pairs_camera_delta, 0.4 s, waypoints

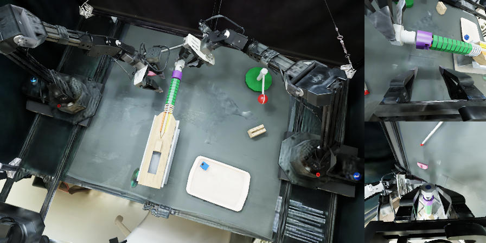R -5 -229 907, -73 20 65, 67 35 65, 35. L -81 -150 929, 68 45 58, -14 85 -50, 60. Camera 936, 0 -25 -97

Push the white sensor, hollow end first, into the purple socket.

R: position x=+0 y=+2 z=+3 rotation rx=-0.1 ry=+0.0 rz=+0.0 grip=-35 | L: position x=+0 y=+0 z=+0 rotation rx=+0.1 ry=+0.1 rz=+0.0 grip=+1
